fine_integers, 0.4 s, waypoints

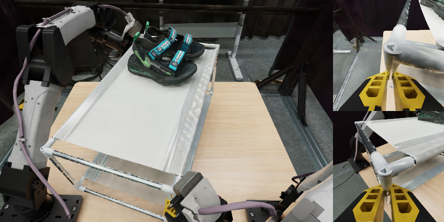R -31 -28 170, 65 67 -36, 73 -69 2, 7. L 494 88 170, 0 -88 -47, -100 0 0, 8. Camera -163 -26 548, 69 4 -72, 3 -100 -2
-3052,-2837,16974,-20938,-9166,-14490,699,49431,8754,16952,15619,-15653,9335,763

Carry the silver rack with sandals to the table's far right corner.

-3059,-2815,17570,-20893,-9112,-14364,0,49661,8606,16631,15477,-15285,9313,0
